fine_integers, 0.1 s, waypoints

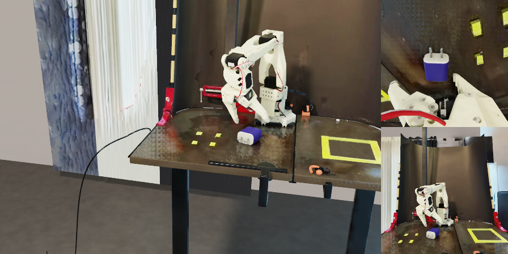R 151 -71 56, -23 10 -97, -34 -94 -2, 75. Camera 1144 45 414, -91 -22 -36, -24 97 1
15150,-7060,5641,-30097,5210,3858,7467

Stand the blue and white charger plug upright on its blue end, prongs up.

15097,-7234,5694,-30078,5220,3910,7604
